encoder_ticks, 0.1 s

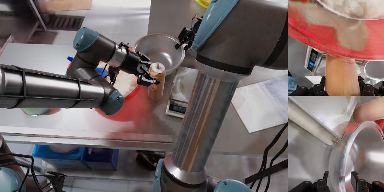R joints 73 -53 80 -92 -57 -41, 656 -214 89, -18 62 -76, -22 73 65, 46. L joints 47 -73 125 -183 -118 28, 439 -101 155, 11 -74 -67, 99 14 0, 58. Camera -46 -83 781, 53 3 -85, 5 -100 -1
2876,1445,2956,1005,1396,1579,46,2577,1217,3472,-37,709,2369,58

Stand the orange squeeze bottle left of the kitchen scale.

2876,1445,2956,1005,1396,1579,46,2576,1224,3475,-46,710,2368,19
